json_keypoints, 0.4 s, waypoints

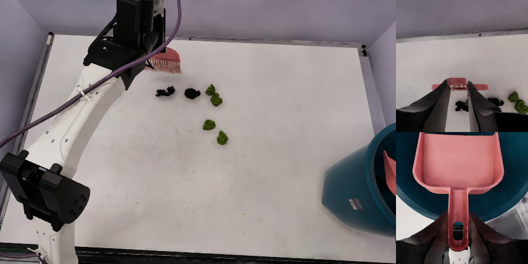R 167 -404 324, 50 -29 -81, -52 -86 -1, 25. L 605 129 222, 87 -6 -49, -8 -100 0, 21. Camera 147 2 763, 34 1 -94, 4 -100 1
{"right": {"points": [107.0, -369.3, 421.8, 178.8, -384.9, 324.3, 155.4, -423.7, 323.8]}, "left": {"points": [501.2, 136.4, 281.4, 603.7, 108.2, 222.0, 606.8, 149.1, 222.1]}}

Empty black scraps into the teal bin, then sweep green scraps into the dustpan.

{"right": {"points": [93.9, -361.2, 433.9, 164.8, -391.4, 341.3, 154.6, -408.5, 341.2]}, "left": {"points": [501.2, 136.3, 281.4, 604.5, 118.6, 222.1, 606.0, 138.5, 222.1]}}
